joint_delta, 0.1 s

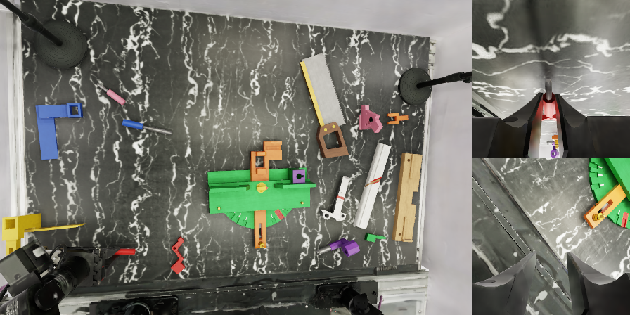R joints 105 84 55 -36 50 31, 36 10 119, 67 46 -58, 73 -57 38, 34. L joints 35 84 44 -56 9 -52, 176 360 31, 1 -18 -98, 100 -5 2, 12. Camera 458 179 723, -6 -18 -98, 2 -98 18

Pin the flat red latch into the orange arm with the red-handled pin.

R431508588396440447501 L457487551449531472488
